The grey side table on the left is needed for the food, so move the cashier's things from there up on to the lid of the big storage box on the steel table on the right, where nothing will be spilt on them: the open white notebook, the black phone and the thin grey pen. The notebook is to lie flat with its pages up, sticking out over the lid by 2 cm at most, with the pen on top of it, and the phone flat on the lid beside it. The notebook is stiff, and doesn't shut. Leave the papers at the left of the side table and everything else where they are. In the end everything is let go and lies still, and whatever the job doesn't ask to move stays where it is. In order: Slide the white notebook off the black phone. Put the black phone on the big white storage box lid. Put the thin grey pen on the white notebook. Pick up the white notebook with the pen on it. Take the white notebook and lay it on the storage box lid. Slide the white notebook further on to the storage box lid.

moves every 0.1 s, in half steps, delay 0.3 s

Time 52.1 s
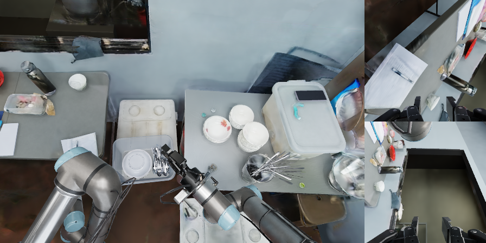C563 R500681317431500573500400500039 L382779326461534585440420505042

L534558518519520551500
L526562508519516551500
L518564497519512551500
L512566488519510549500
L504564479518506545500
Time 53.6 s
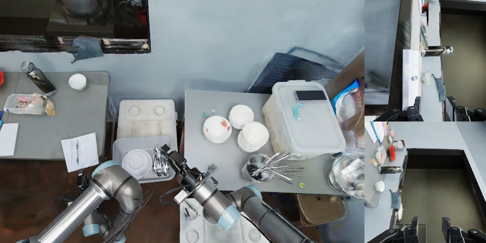C563 R500681317431500573500400500039 L390802327469492595499400491042

hold
hold
hold
hold
L500512502
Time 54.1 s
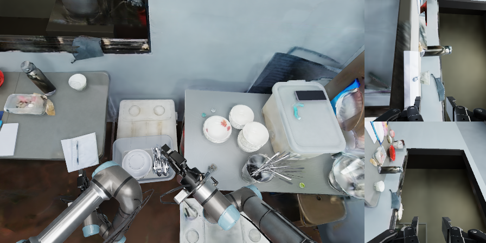C563 R500681317431500573500400500039 L390802326470491595501400491042

L500524502
L498536502
L499544504
L499546504
L497548505
L497548505
L494536513
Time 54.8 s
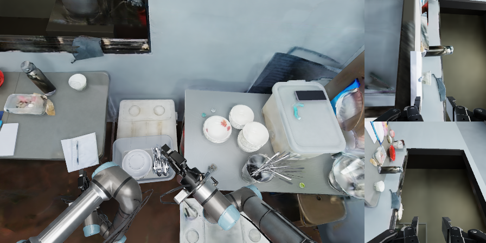C563 R500681317431500573500400500039 L390806327470490595501400490042

L492524524
L490512534
L487506541
L486500545
L486496549
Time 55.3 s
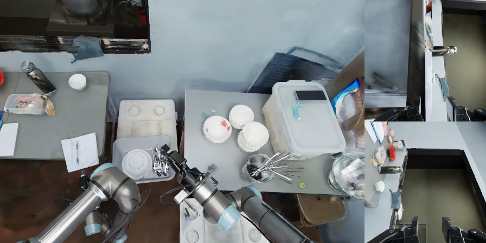C563 R500681317431500573500400500039 L389812328470491595501400491042

L486496549
L486494549
L489496539500498498460
L493496528500498498460
L497496517500498498460
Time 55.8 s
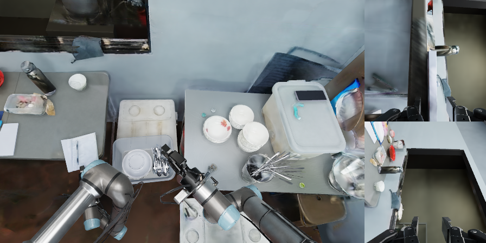C563 R500681317431500573500400500039 L387813335470491595502400491042

L499496508
L501496506500500500468
L501498504500500500484
L500498502502500500488
L502498500502500500488
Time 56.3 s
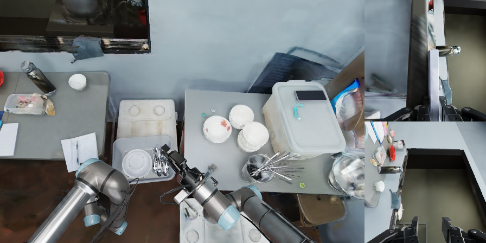C563 R500681317431500573500400500039 L385812338469491595501400491017

L502500498500500500488
L500500498
hold
hold
hold
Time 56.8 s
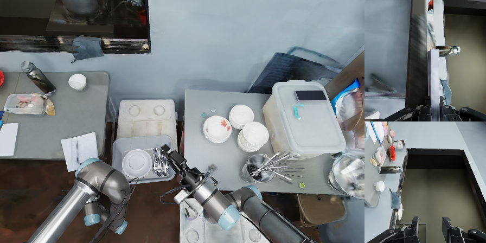C563 R500681317431500573500400500039 L385812339469491595501400491013

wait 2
L500492500
L500482500498500500490
L504460499494502499490
L508438501492502499490
L520410498490506500490
L532388496488510500490
L549364491488516500490
L565348488488520500490
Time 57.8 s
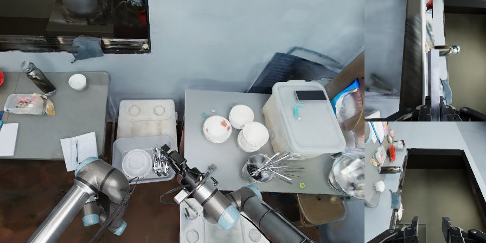C563 R500681317431500573500400500039 L386808338469493595501400493013

L584340483492526499490
L569376486494520499490
L578374484498524498490
L586372483500526498490
L600358480500530500490
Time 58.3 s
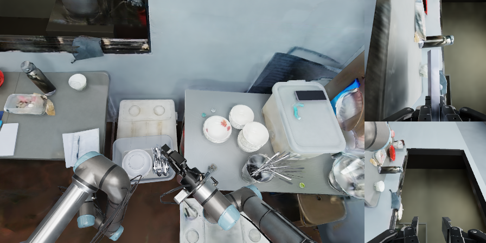C563 R500681317431500573500400500039 L393788337477499597501400499013

L610346478500534500490
L588380482500526500490
L590378482500528500490
L592374480500528500490
L602360480500532500490
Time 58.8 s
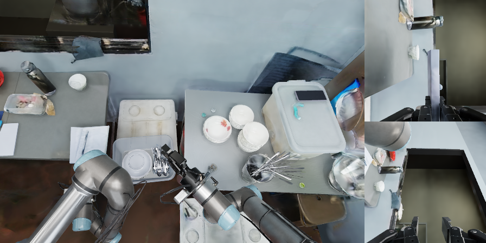C563 R500681317431500573500400500039 L405770335489500599500400500013

L612348476500534500490
L586382481500528500490
L590378480500528500490
L592374480500528500490
L602360478500532500490
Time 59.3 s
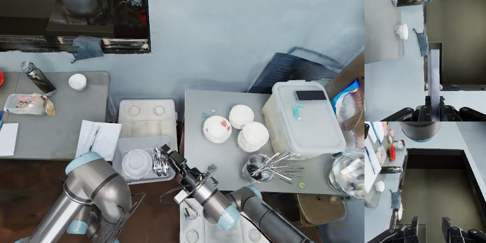C563 R500681317431500573500400500039 L422748332507500600500400500013

L612348476500534500490
L586382481500526500490
L588378480500528500490
L592374480500528500490
L602360478500532500490
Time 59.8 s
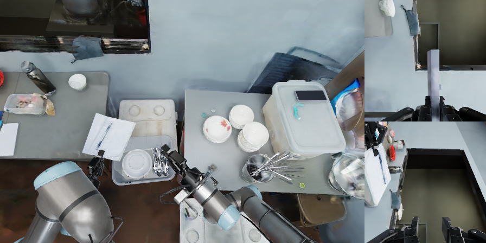C563 R500681317431500573500400500039 L436729329522500598501400500013

L612348476500534500490
L586380481502526500490
L590376480502528498490
L586378481502526500490
L592372480500528500490
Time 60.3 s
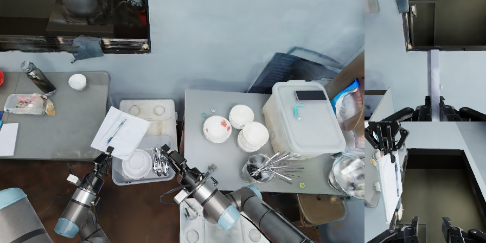C563 R500681317431500573500400500039 L451709326537501593501400500013

L586378481500526500490
L578388482500524500490
L562412485500520500490
L547432490500516498490
L531454492500510498490
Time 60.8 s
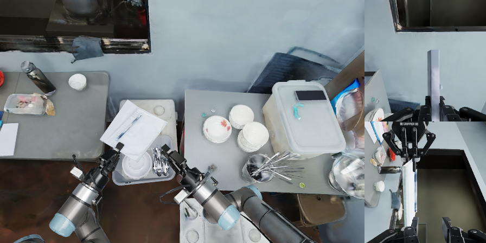C563 R500681317431500573500400500039 L464691323550500587501400500013

L520470496
L510482498
L506490499
L504494499
L502494502
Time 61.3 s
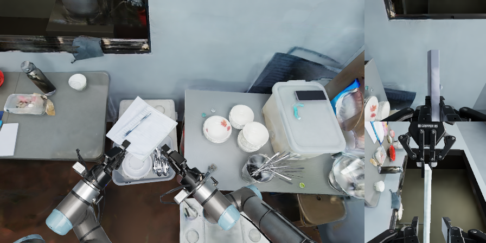C563 R500681317431500573500400500039 L471682322556500583500400500013

L502496502
hold
hold
hold
hold
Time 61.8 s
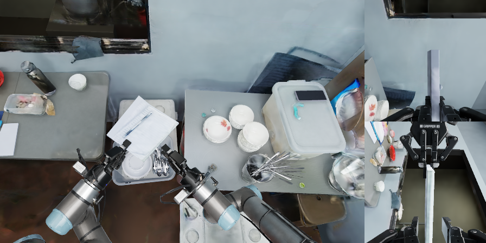C563 R500681317431500573500400500039 L471681322556500583500400500013

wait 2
R495500507
R488500512
R485500517
R481498520
R481498520
R481498518
R483498517
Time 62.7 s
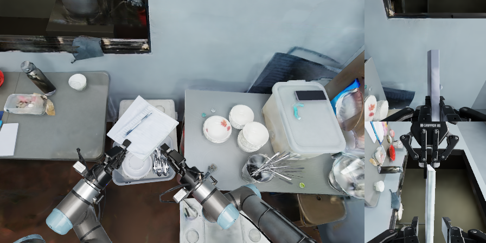C563 R499681318431500573500400500039 L471681322556500583500400500013

R484498515
R484500515
R486500513
R488500512
R490500510
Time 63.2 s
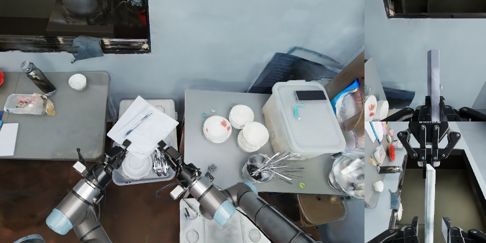C563 R497681320431500573500400500039 L471681322556500583500400500013

R490500510
R491500508
R491500508
R493500507
R493498507
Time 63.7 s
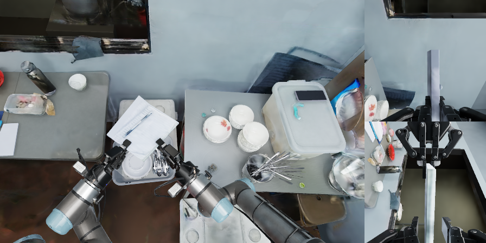C563 R495681322431500573500400500039 L471681322556500583500400500013

R493498507
R493498505
R493500505
R493500505
R493500505
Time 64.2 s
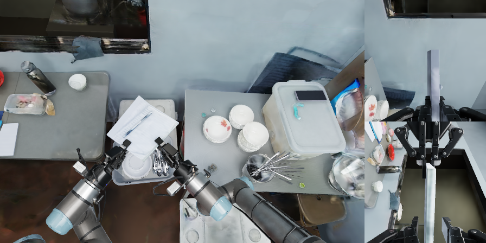C563 R494681323431500573500400500039 L471681322556500583500400500013

R493500507
R493500507
R495500505
R494500503500500500461
R496500503500500500461
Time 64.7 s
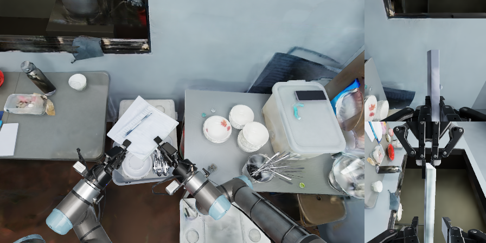C563 R493681324431500573500400500039 L471681322556500583500400500013

R498500500500500500461
hold
R500500500500500500473
R500500500500500500487
R500500500500500500487
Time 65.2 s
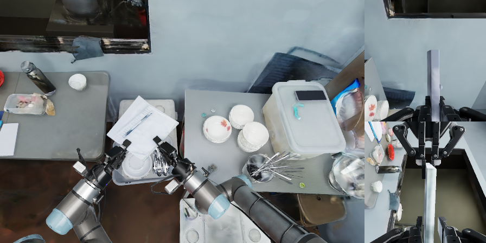C563 R493681324431500573500400500020 L471681322556500583500400500013

R500500500500500500487
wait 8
L500500500500500500536
L500500500500500500536
L500500500500500500536
L500500500500500500536
L500500500500500500530
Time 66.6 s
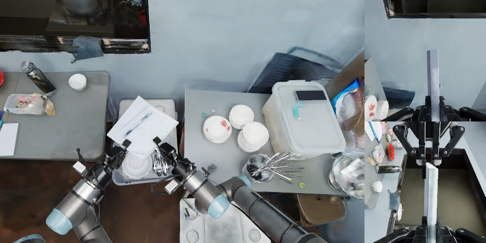C563 R493681325431500573500400500013 L471681322556500583500400500013

L500500500500500500513
hold
hold
hold
hold
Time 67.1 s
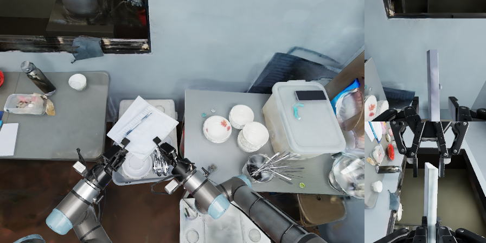C563 R493681325431500573500400500013 L471681322556500583500400500048

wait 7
R505500505
R520504521500504500490
R544508543500508500490
R578514571500514500490
R613520600500518500490
R652526623500524500490
R692530640500528500490
R730536652500532500490
R688528617500526500490
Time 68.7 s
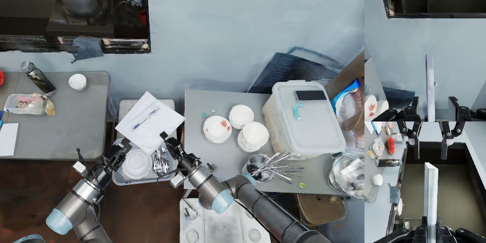C563 R501682332435500576500400500013 L471681322556500583500400500048

R716532616500530500490
R745534611500532500490
R702528586500526500490
R743534585500530500490
R780538576500534500490
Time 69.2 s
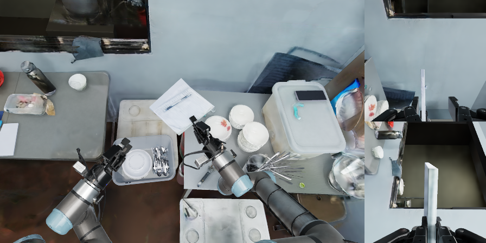C563 R527686351446500584500400500013 L471681322556500583500400500048

R730530556500528500490
R769536547500534500490
R700526529500524500490
R743532517500530500490
R783536502500534500490
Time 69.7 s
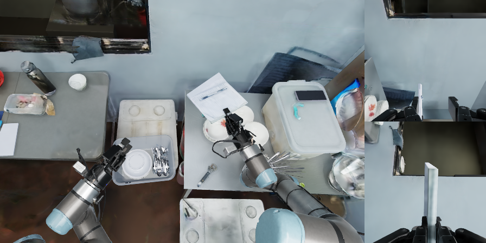C563 R566691365461500592500400500013 L471681322556500583500400500048

R733530497500528500490
R768534478500534500490
R785536455500536500490
R730530459500530500490
R749532437500532500490
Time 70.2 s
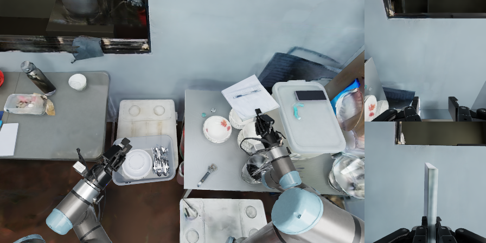C563 R603696368476500597500400500013 L471681322556500583500400500048

R755534416500534500490
R702528427500526500490
R711530409500530500490
R709530396500530500490
R714532380500532500490
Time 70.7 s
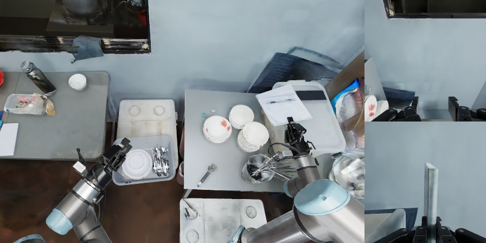C563 R641700361493500600500400500013 L471681322556500583500400500048

R707530372500532500490
R686528371500530500490
R658524382500526500490
R624520401500520500490
R588516425500514500490
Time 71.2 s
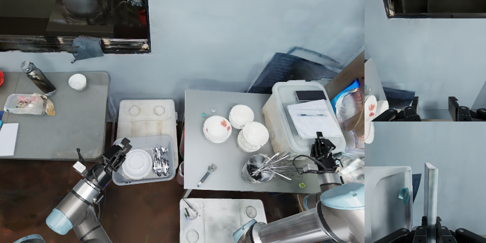C563 R673705346508500600500400500013 L471681322556500583500400500048

R554510450500510500490
R529508470
R516504485
R507502493
R503502495
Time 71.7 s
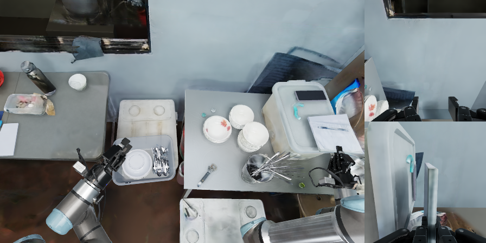C563 R690707332518500598500400500013 L471681322556500583500400500048

hold
hold
hold
hold
hold
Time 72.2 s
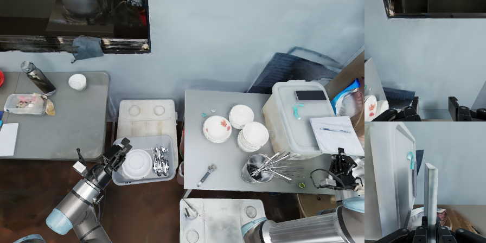C563 R692708331520500598500400500013 L471681322556500583500400500048

hold
R498512500
R498524500
R498534500
R498542500
R498546500
R496548499
R496538501
R498538500
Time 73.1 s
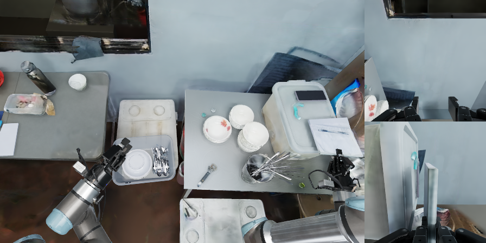C563 R691711331520500598500400500013 L471681322556500583500400500048

R498538500
R500530500500500500522
R500522500500500500522
R500512500500500500522
R500506500500500500522
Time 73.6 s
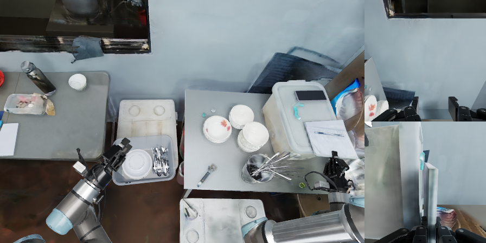C563 R691718330520500598500400500013 L471681322556500583500400500048

R500502500500500500516
hold
hold
hold
hold
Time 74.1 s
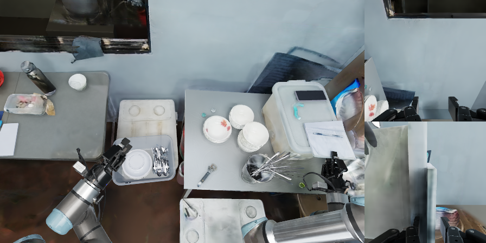C563 R691720330520500598500400500035 L471681322556500583500400500048

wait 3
R506498491
R513498479
R519498470
R524498463
R526500461
R525500459
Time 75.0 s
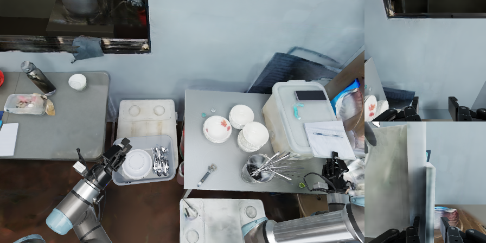C563 R692720330520500598500400500035 L471681322556500583500400500048

R525500459
R525500457
R520500466
R514500477500500500465
R508500486500500500465
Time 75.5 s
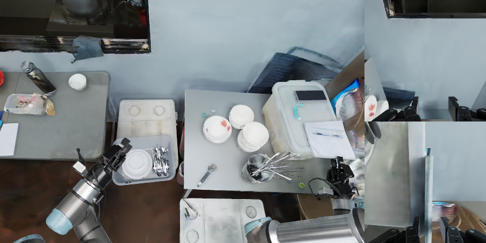C563 R695719324520500598500400500035 L471681322556500583500400500048

R505500493500500500465
hold
R502500498500500500478
R500500500500500500493
hold
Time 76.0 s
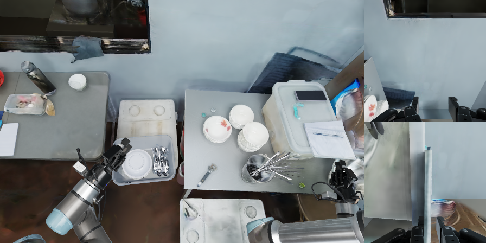C563 R697719320520500598500400500014 L471681322556500583500400500048

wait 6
R498500513
R498500523
R498500535
R497500541
R498500547
R498502547
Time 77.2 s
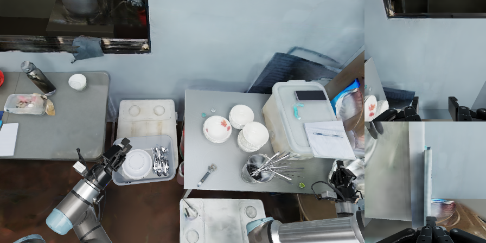C563 R697719321520500598500400500000 L471681322556500583500400500048

R499502549
R499502549
R497502549
R497502549
R497502549
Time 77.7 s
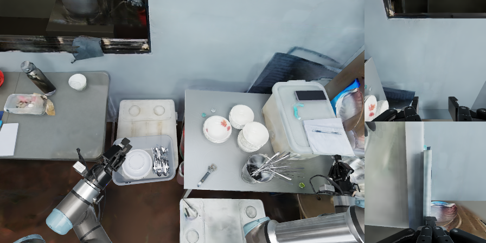C563 R697719328520500598500400500000 L471681322556500583500400500048

R497502549
R499502549
R499502549
R498502537
R500502524
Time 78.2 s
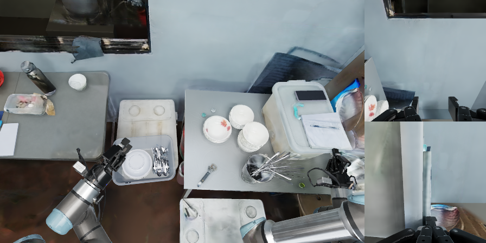C563 R696719336520500598500400500000 L471681322556500583500400500048

R500502514
R501504508
R501492496500500502522
R501480486500500502522
R504446463500500502540
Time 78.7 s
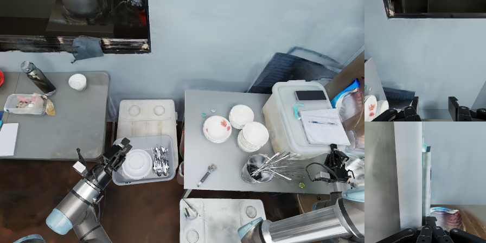C563 R696718341520500598500400500000 L471681322556500583500400500048

R504414442500500500540
R505390426500500500540
R505376416500500500531
R505390424500500500519
R503408437500500500512
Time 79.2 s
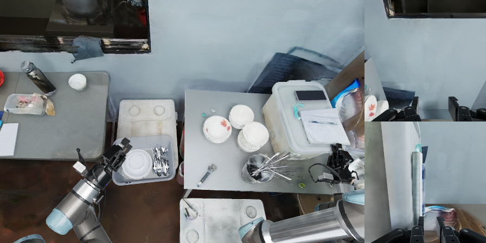C563 R696715339519500598500400500022 L471681322556500583500400500048

R500438455
R499462472
R499480484
R501490492
R501496494
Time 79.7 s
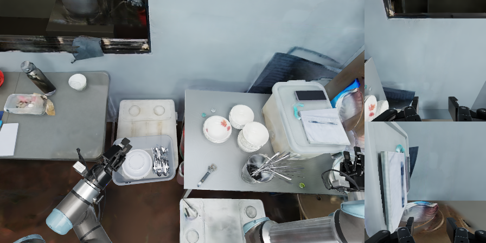C563 R697698328519500598500400500053 L471681322556500583500400500048

hold
hold
hold
hold
hold
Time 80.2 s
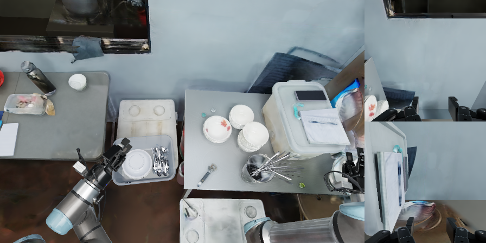C563 R697696326519500598500400500053 L471681322556500583500400500048

hold
hold
hold
hold
hold
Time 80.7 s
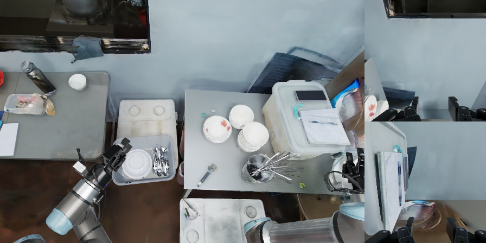C563 R697696326519500598500400500053 L471681322556500583500400500048

hold
hold
hold
hold
hold
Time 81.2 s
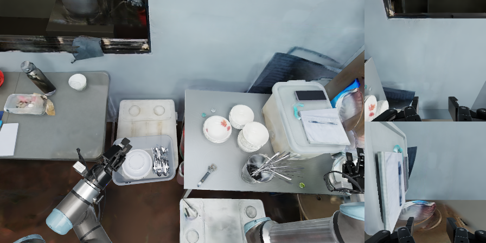C563 R697696326520500598500400500053 L471681322556500583500400500048

hold
hold
hold
hold
hold
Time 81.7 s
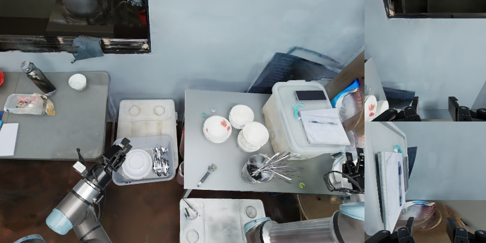C563 R697696326519500598500400500053 L471681322556500583500400500048

done
